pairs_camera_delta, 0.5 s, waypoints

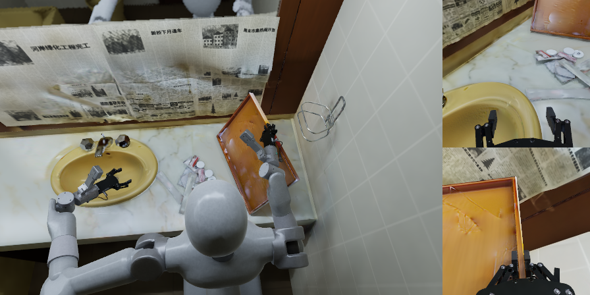R 204 -91 1185, 4 -74 67, 52 -56 -65, 9. L -449 132 1235, 65 -36 67, 70 63 -33, 71. Camera 1320, 0 -46 -89

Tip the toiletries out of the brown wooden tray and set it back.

R: position x=+68 y=+25 z=+39 rotation rx=-4.2 ry=-5.3 rz=+10.9 grip=-9 | L: position x=+0 y=+0 z=+0
